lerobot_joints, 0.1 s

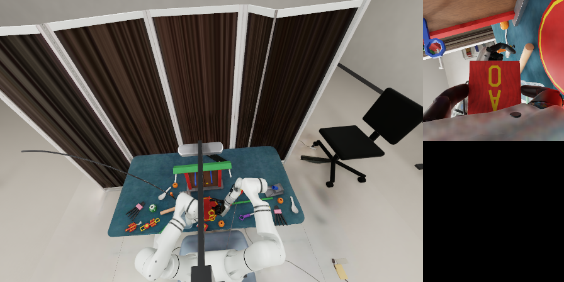R joints 92 -79 -21 -70 -156 44 -99, 357 -12 136, 45 88 -15, -28 -2 -96, 65, tips 0 91 124, -9 145 139, -14 82 80, -29 82 69, -48 84 66. L joints -119 -108 32 -87 132 -52 196, 416 156 54, -11 -15 -98, 96 25 -14, 41, tips -4 93 117, 13 126 139, 14 82 76, 29 81 63, 47 85 58. Camera -106 -20 1255, 69 -2 -73, -7 -100 -4
{"right_j1.pos": 92.3, "right_j2.pos": -78.8, "right_j3.pos": -21.2, "right_j4.pos": -69.7, "right_j5.pos": -155.7, "right_j6.pos": 43.6, "right_j7.pos": -98.7, "right_grip.pos": 68, "right_thumb_x.pos": 0.0, "right_thumb_y.pos": 91.2, "right_thumb_z.pos": 124.4, "right_index_x.pos": -8.6, "right_index_y.pos": 144.8, "right_index_z.pos": 138.8, "right_middle_x.pos": -13.6, "right_middle_y.pos": 82.2, "right_middle_z.pos": 79.8, "right_ring_x.pos": -29.1, "right_ring_y.pos": 81.9, "right_ring_z.pos": 68.7, "right_little_x.pos": -48.3, "right_little_y.pos": 84.2, "right_little_z.pos": 66.1, "left_j1.pos": -118.8, "left_j2.pos": -108.2, "left_j3.pos": 32.4, "left_j4.pos": -86.6, "left_j5.pos": 131.7, "left_j6.pos": -52.0, "left_j7.pos": 195.8, "left_grip.pos": 43, "left_thumb_x.pos": -3.5, "left_thumb_y.pos": 92.5, "left_thumb_z.pos": 116.8, "left_index_x.pos": 13.4, "left_index_y.pos": 126.5, "left_index_z.pos": 138.8, "left_middle_x.pos": 13.9, "left_middle_y.pos": 82.4, "left_middle_z.pos": 75.7, "left_ring_x.pos": 28.8, "left_ring_y.pos": 81.4, "left_ring_z.pos": 63.5, "left_little_x.pos": 46.8, "left_little_y.pos": 85.2, "left_little_z.pos": 58.1}

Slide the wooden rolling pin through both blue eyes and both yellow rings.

{"right_j1.pos": 92.3, "right_j2.pos": -78.8, "right_j3.pos": -21.2, "right_j4.pos": -69.7, "right_j5.pos": -155.7, "right_j6.pos": 43.6, "right_j7.pos": -98.7, "right_grip.pos": 22, "right_thumb_x.pos": -0.1, "right_thumb_y.pos": 90.3, "right_thumb_z.pos": 125.1, "right_index_x.pos": -8.7, "right_index_y.pos": 144.1, "right_index_z.pos": 138.8, "right_middle_x.pos": -13.6, "right_middle_y.pos": 82.2, "right_middle_z.pos": 79.8, "right_ring_x.pos": -29.1, "right_ring_y.pos": 81.9, "right_ring_z.pos": 68.7, "right_little_x.pos": -48.3, "right_little_y.pos": 84.2, "right_little_z.pos": 66.1, "left_j1.pos": -117.9, "left_j2.pos": -109.9, "left_j3.pos": 32.4, "left_j4.pos": -80.6, "left_j5.pos": 128.6, "left_j6.pos": -49.3, "left_j7.pos": 199.9, "left_grip.pos": 42, "left_thumb_x.pos": -3.5, "left_thumb_y.pos": 92.5, "left_thumb_z.pos": 116.8, "left_index_x.pos": 13.4, "left_index_y.pos": 126.5, "left_index_z.pos": 138.8, "left_middle_x.pos": 13.9, "left_middle_y.pos": 82.4, "left_middle_z.pos": 75.6, "left_ring_x.pos": 28.8, "left_ring_y.pos": 81.4, "left_ring_z.pos": 63.5, "left_little_x.pos": 46.8, "left_little_y.pos": 85.2, "left_little_z.pos": 58.1}
